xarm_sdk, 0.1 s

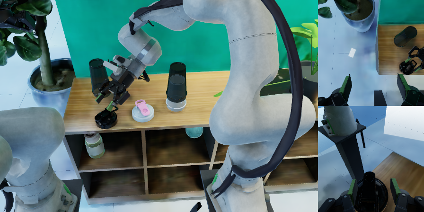R 367 147 368, -62 65 -44, 73 69 -2, 66. L 350 366 691, 50 1 -86, 3 -100 1, 88. Camera -427 -18 1092, 73 -6 -68, -8 -100 0
right.set_servo_cartesian([367.2, 147.3, 368.0, -177.6, -63.9, 131.3])
right.set_gripper_position(637)
left.set_servo_cartesian([350.1, 366.5, 691.0, 179.6, -30.3, 2.1])
left.set_gripper_position(850)

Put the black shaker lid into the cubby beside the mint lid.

right.set_servo_cartesian([346.8, 149.0, 346.5, -179.8, -62.8, 130.2])
right.set_gripper_position(640)
